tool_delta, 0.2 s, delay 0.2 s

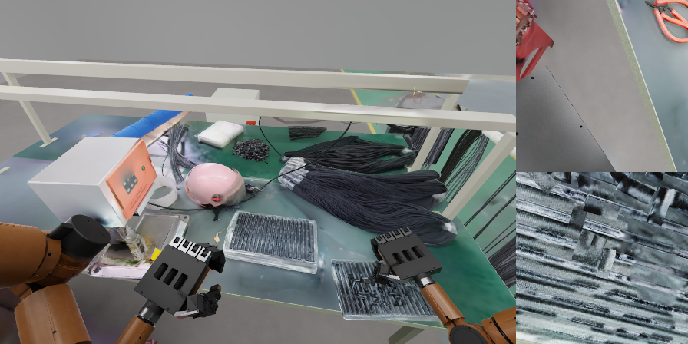R 448 769 429, 8 99 13, -43 15 -89, 30, tips -96 -79 144, -91 -106 143, -66 -124 145, -38 -91 42, -19 -109 35. L -118 628 301, 37 92 17, -17 -11 98, 41, tips -94 77 146, -98 118 149, -73 135 148, -37 90 43, -18 109 34. Base. Head 0 39. Camera 787, 0 63 78, 100 0 0

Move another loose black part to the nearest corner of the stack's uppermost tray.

R500499502500500500494t500498498i503505497m503505498r500500500 L500500500500500500499t500500500i500500500m500500500r500500500l500500500 B500500500
